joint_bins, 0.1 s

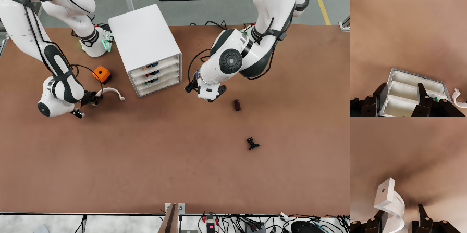R joints 3 25 -3 -130 20 116 13, 354 -466 14, -56 28 -78, -47 -88 2, 52. L joints -27 16 -12 -100 -20 109 -72, 431 90 271, -28 -25 -93, 67 -74 0, 51. Camera 859 32 1049, -33 -2 -94, 0 100 -2

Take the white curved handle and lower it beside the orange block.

128 128 128 128 128 128 128 148 128 128 128 128 128 128 128 147
